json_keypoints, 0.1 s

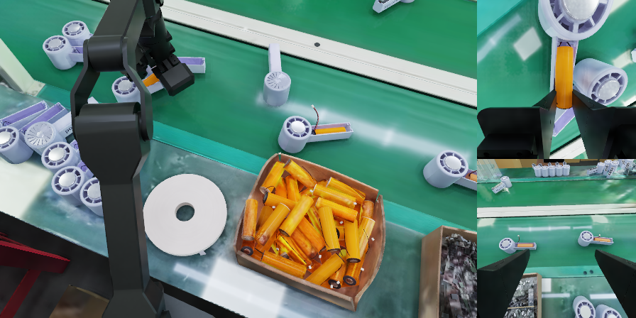R 353 -311 279, 75 0 -66, -1 -100 -2, 86. L 482 543 45, 20 13 -97, 50 84 22, 16. Camera 58 190 614, 43 18 -88, 38 -92 0
{"right": {"points": [262.7, -310.8, 358.8, 353.4, -257.8, 280.3, 351.9, -363.8, 278.5]}, "left": {"points": [457.5, 527.6, 161.5, 490.9, 558.3, 49.0, 472.9, 528.1, 41.1]}}

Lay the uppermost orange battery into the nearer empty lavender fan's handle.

{"right": {"points": [262.6, -310.8, 358.8, 353.4, -257.8, 280.4, 351.9, -363.7, 278.6]}, "left": {"points": [457.2, 527.3, 161.1, 489.8, 556.7, 48.2, 473.5, 529.5, 41.1]}}
